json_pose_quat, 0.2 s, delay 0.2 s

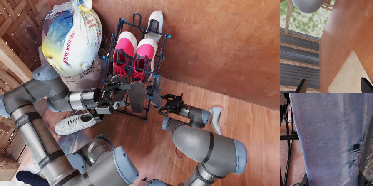R 497 -107 120, 20 88 -43, 98 -17 11, 70. L 272 38 611, 24 -88 42, 93 8 -36, 87. Camera 3 -14 1227, 42 2 -91, 28 -95 11
{"right": {"position": [0.497, -0.107, 0.120], "rotation": [0.307, -0.626, -0.568, -0.437], "gripper": 0.070}, "left": {"position": [0.272, 0.038, 0.611], "rotation": [0.553, 0.234, 0.485, -0.635], "gripper": 0.087}}

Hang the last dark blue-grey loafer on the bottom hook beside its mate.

{"right": {"position": [0.493, -0.109, 0.102], "rotation": [0.332, -0.632, -0.547, -0.438], "gripper": 0.030}, "left": {"rotation": [0.554, 0.234, 0.486, -0.634], "gripper": 0.088}}
